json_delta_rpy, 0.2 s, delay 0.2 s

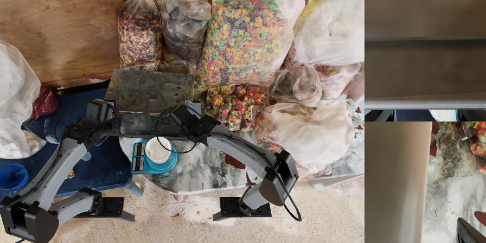R 301 -79 176, 59 -1 -81, 1 -100 2, 55. L 303 249 176, 59 -1 -81, -4 -100 -2, 55. Camera -96 -22 943, 47 -2 -88, 0 -100 2

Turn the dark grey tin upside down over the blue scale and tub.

{"right": {"position": {"x": 0.0, "y": 0.0, "z": -0.5}, "rotation": {"roll": 0.1, "pitch": 0.0, "yaw": -0.2}}, "left": {"position": {"x": 0.0, "y": -0.2, "z": 0.2}}}
